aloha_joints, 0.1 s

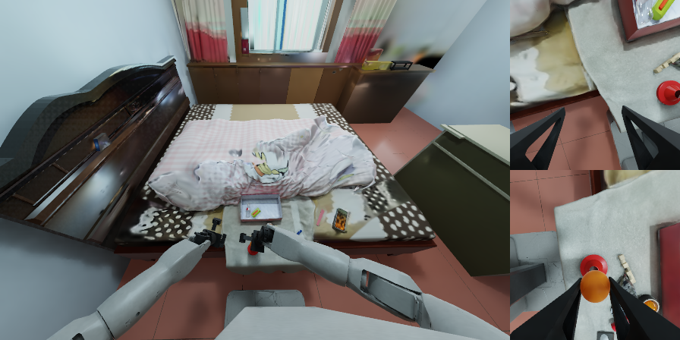R joints -23 -24 72 83 4 -43 34, 379 72 90, 3 34 -94, 100 -9 0, 40. L joints -3 48 -38 -95 58 39 -20, 417 285 106, 36 -10 -93, -26 -97 0, 88. Torso joints -297. Base. Camera 160 58 991, 66 0 -75, 0 -100 -1
[-0.056, 0.836, -0.671, -1.654, 1.010, 0.679, -0.345, 0.98, -0.395, -0.417, 1.251, 1.445, 0.062, -0.758, 0.592, 0.44, -0.297, 0.000, 0.000, 0.000]

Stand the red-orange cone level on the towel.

[-0.056, 0.836, -0.671, -1.654, 1.010, 0.679, -0.345, 1.00, -0.390, -0.412, 1.253, 1.429, 0.063, -0.747, 0.586, 0.40, -0.297, 0.000, 0.000, 0.000]
